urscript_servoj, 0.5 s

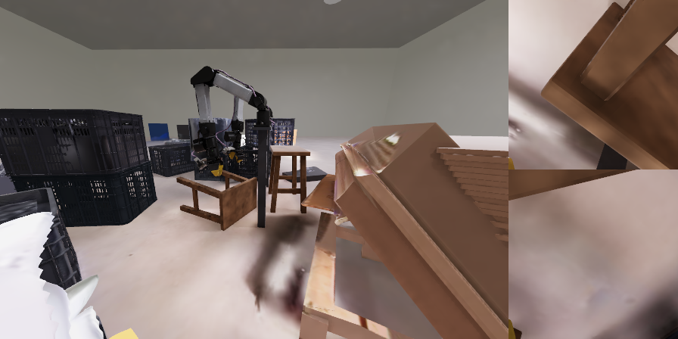R joints 55 152 70 -7 11 8, 227 -43 308, 16 -10 -98, 72 -67 19, 76. L joints -8 153 59 -10 -13 -19, 240 314 301, -21 26 -94, 14 -95 -29, 75. Camera -48 1111 545, 11 -96 -26, -99 -11 0
servoj([0.9587, 2.6569, 1.2265, -0.1288, 0.1919, 0.1313]) # right
rq_move(49) # right
servoj([-0.1340, 2.6701, 1.0231, -0.1810, -0.2286, -0.3391]) # left
rq_move(53) # left

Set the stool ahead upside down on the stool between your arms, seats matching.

servoj([0.8160, 2.7191, 1.4832, -0.3280, -0.0520, -0.8466]) # right
servoj([-0.3396, 2.6692, 0.7810, 0.2280, -0.4352, -0.9788]) # left
rq_move(49) # left
